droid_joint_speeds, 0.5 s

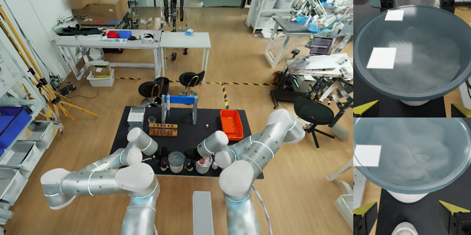R joints -110 46 -43 122 -70 85 40, 528 4 85, -1 52 -85, 100 1 0, 76. L joints 83 94 32 123 84 38 -21, 528 138 90, 0 -52 -86, -100 0 0, 78. Camera -98 51 1269, 67 2 -75, 4 -100 0

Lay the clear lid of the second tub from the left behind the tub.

[-0.20, 0.26, 0.29, 0.20, 0.11, -0.20, -0.04, 0.29, 0.17, 0.07, -0.16, 0.14, -0.15, -0.08, -0.02, 0.29]
